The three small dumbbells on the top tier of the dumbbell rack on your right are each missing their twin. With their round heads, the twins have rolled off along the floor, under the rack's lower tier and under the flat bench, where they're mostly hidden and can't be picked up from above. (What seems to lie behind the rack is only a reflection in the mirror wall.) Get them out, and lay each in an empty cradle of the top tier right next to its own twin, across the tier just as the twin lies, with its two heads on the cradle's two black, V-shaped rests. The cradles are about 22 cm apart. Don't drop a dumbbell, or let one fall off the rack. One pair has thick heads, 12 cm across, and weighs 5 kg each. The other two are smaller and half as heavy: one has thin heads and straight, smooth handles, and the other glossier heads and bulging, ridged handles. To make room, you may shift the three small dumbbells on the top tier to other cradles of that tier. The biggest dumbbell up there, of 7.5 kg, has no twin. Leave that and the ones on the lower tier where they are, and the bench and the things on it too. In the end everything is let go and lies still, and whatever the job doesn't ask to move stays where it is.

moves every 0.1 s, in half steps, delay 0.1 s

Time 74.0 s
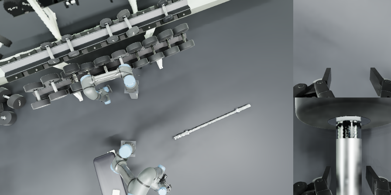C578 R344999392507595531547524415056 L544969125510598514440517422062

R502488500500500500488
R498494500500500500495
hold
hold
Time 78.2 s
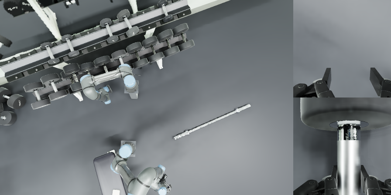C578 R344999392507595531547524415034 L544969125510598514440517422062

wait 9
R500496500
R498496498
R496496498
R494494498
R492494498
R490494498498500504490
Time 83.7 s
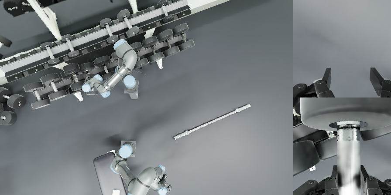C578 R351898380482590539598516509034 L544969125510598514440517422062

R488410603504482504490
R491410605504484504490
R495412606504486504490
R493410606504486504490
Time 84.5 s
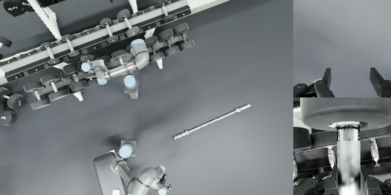C578 R352869419475588540595514529034 L544969125510598514440517422062

R505410606502490506490
R505410608504490506490
R507408608504490504490
R509410608504492504490
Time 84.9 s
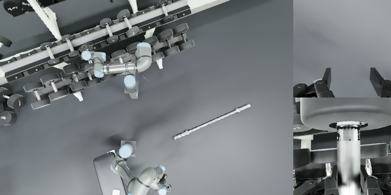C578 R354855438472588540593514535034 L544969125510598514440517422062

R511410606504492506490
R511410606504492506490
R510416596504492506490
R508422588502494504490
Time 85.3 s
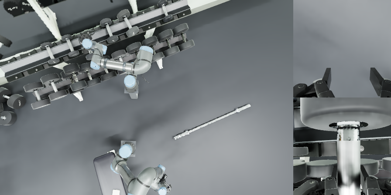C578 R357842457470587540591513540034 L544969125510598514440517422062

R507438566502496504490
R504448554
R496472538
R488486537
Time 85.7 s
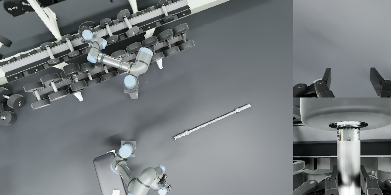C578 R359835468469587539590513542034 L544969125510598514440517422062

R481496533
R479494533502498506490
R479494533502498506490
R481494531502498506490
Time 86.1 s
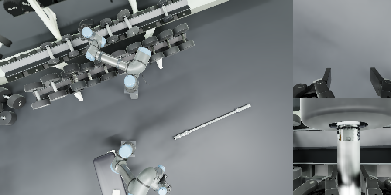C578 R357837473469587539590513543034 L544969125510598514440517422062

R481498529
R481500529504500506490
R481504529
R483506529
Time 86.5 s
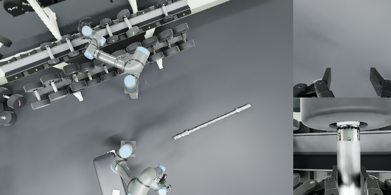C578 R354840478468586539589513543034 L544969125510598514440517422062

R485508531
R483504525
R485508523
R485510521
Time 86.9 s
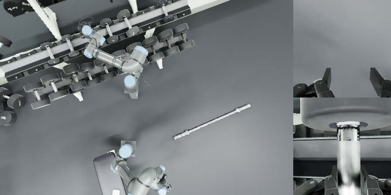C578 R353844482469586539589513543034 L544969125510598514440517422062

R487516523
R487516523
R485516521
R485510521
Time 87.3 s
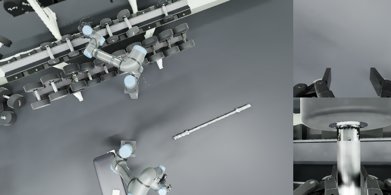C578 R351849486469586540589513543034 L544969125510598514440517422062

R487512517
R489516517
R489520515
R489520517
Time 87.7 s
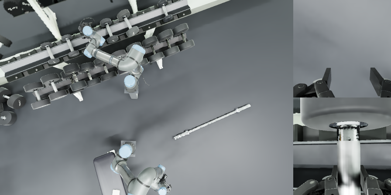C578 R350855488469586539590513543034 L544969125510598514440517422062

R489518515
R489514513
R490504510
R490496508
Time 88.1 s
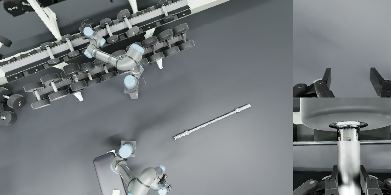C578 R349860490469586539589513543034 L544969125510598514440517422062

R492492506502500504532
R492492504502500504532
R492488504502500504532
R498496500500500500525
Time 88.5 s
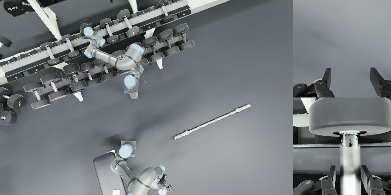C578 R348859491467585540589514543055 L544969125510598514440517422062

R498500500500500500512
hold
hold
R500504498
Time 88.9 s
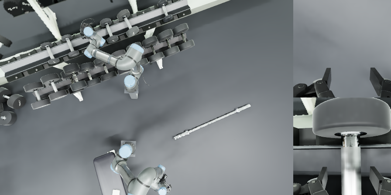C578 R348858491467585541589514543066 L544969125510598514440517422062

R500504498
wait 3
R508482490
R519452477
R530418463
R536400456
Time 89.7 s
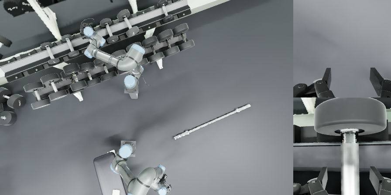C578 R351852487467586540589514543066 L544969125510598514440517422062

R523432469
R509472488
hold
R498504502
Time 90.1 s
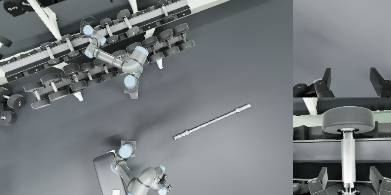C578 R354843483467585541589514543066 L544969125510598514440517422062

R500500500
hold
hold
hold
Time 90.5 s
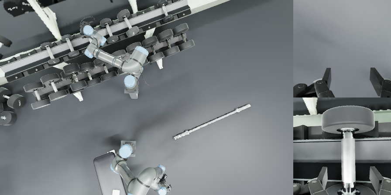C578 R354844483467585540589514543066 L544969125510598514440517422062

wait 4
R498492502502502502500
R498466510504506502500
R495426520508512506500
R497386532514518507500
R500354536518524509500
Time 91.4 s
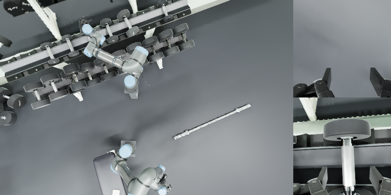C578 R354832487467582547591515537066 L544969125510598514440517422062

R510320540521528511500
R522292537523532517500
R538270534527536521500
R557256526529538525500
